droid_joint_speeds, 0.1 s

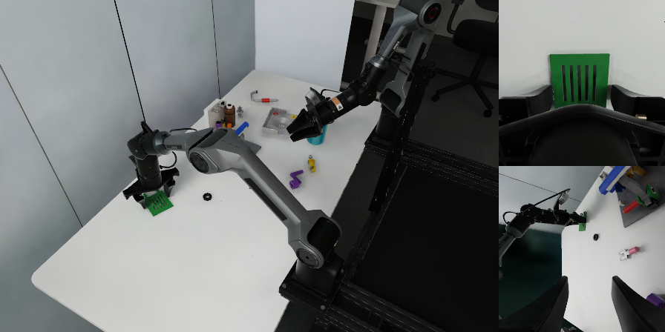R joints 53 86 -15 5 -41 71, 220 -43 177, 59 68 -44, -7 -49 -87, 45. L joints -2 149 -117 -2 59 20, 513 262 18, 8 -3 -100, 39 92 1, 70. Camera -106 758 851, 37 -63 -69, -86 -51 0

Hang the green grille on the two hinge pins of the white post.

[0.00, 0.00, 0.00, 0.00, 0.00, 0.00, 0.55, 0.00, -0.01, 0.05, 0.00, -0.05, -0.01, 0.71]
